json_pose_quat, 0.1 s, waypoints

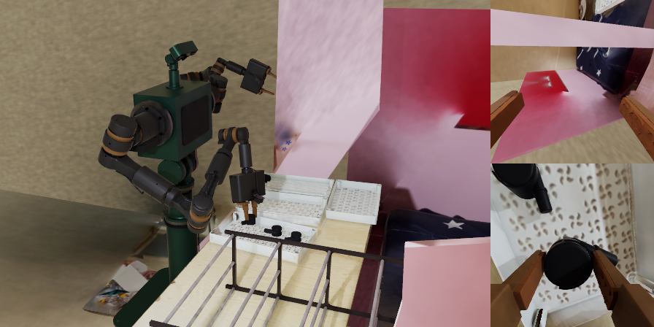R 397 -238 69, 17 -20 -96, -34 -93 14, 35. L 254 497 373, 94 1 -35, -35 2 -94, 72. Camera 897 -1678 814, -32 88 -34, 94 34 0
{"right": {"position": [0.397, -0.238, 0.069], "rotation": [0.087, 0.977, -0.166, 0.102], "gripper": 0.035}, "left": {"position": [0.254, 0.497, 0.373], "rotation": [0.412, -0.576, 0.585, -0.396], "gripper": 0.072}}

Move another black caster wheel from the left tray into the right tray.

{"right": {"position": [0.394, -0.235, 0.049], "rotation": [0.082, 0.980, -0.157, 0.095], "gripper": 0.022}, "left": {"position": [0.254, 0.497, 0.372], "rotation": [0.412, -0.575, 0.586, -0.395]}}
